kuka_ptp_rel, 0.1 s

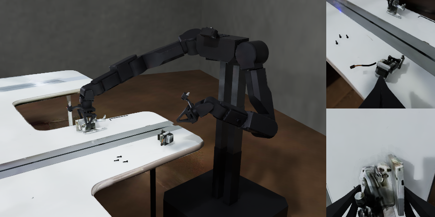R joints -65 32 73 -35 -78 -10 67, 714 -395 50, 12 -1 -99, -15 -99 -1, 62. L joints 2 -18 -15 120 32 -24 -61, 460 61 139, 53 -66 -53, -78 -62 0, 0. Torso joints 63. Base. Camera 1549 1236 783, -61 -72 -34, -76 64 0

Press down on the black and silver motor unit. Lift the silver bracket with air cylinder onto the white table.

R: PTP_REL {A1 0.00, A2 -0.08, A3 0.00, A4 0.01, A5 0.00, A6 -0.14, A7 -0.09}
R: GRIP(100.0)
